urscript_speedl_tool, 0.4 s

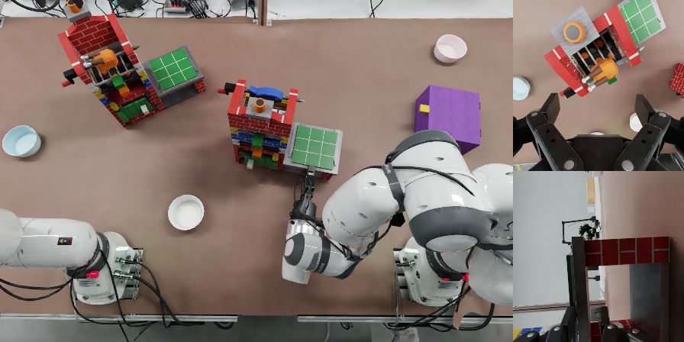R 178 963 329, 20 9 98, -1 100 -9, 30. L -466 571 617, 4 100 0, 100 -4 -6, 88. Camera 1063, 0 95 32, 100 0 0

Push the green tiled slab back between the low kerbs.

speedl(in_tool([0.004, -0.006, -0.094, 0.00, 0.02, 0.03]), a=5) # right
rq_move(138) # right
speedl(in_tool([0.000, 0.000, 0.000, 0.00, 0.00, 0.00]), a=5) # left
rq_move(0) # left
